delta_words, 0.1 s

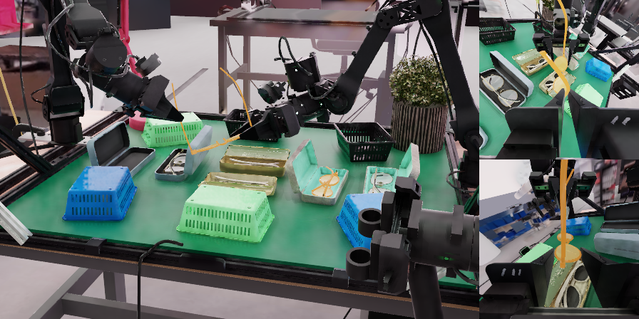R 3 371 1118, -85 22 -48, -40 31 86, 42. L -119 319 1073, 81 56 16, 39 -33 -86, 5. Camera 485, 0 35 94, 100 0 0

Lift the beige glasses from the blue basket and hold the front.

R down 1 tipaway 0 close 42 L left 9 up 8 near 1 tipaway 0 open 14
